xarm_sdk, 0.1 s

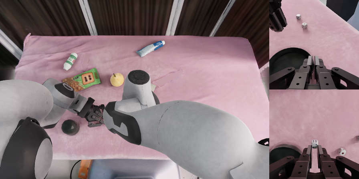R 421 -4 56, -15 14 -98, -72 -70 1, 9. L 399 103 27, -41 -72 -56, -87 49 0, 4. Camera 232 -37 851, 38 0 -93, -3 -100 -1
right.set_servo_cartesian([421.3, -3.9, 56.0, 179.3, 11.9, -46.1])
right.set_gripper_position(89)
left.set_servo_cartesian([399.4, 102.9, 26.7, 179.8, -56.1, -119.2])
left.set_gripper_position(39)

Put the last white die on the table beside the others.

right.set_servo_cartesian([370.1, -76.8, 65.9, 179.9, 12.0, -64.6])
right.set_gripper_position(0)
left.set_servo_cartesian([399.2, 103.0, 26.7, 179.8, -56.1, -119.2])
left.set_gripper_position(1)
